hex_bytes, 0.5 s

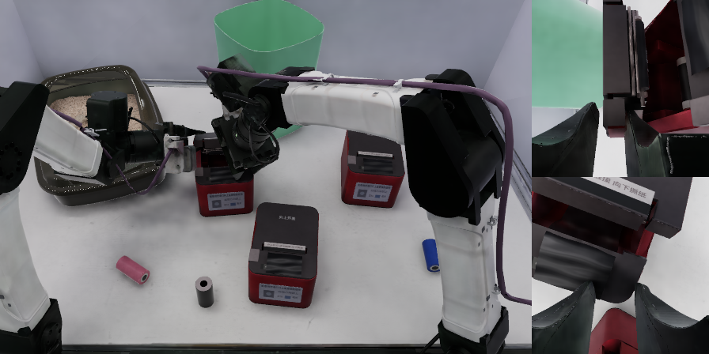R -26 586 588, -23 84 50, 89 -2 45, 33. L -113 578 656, 90 22 39, 4 82 -57, 18. Camera 699, 2 72 69, 100 -2 0

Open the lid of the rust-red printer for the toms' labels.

800800800800800800A4B76D72A82D7AC8253ADCDD
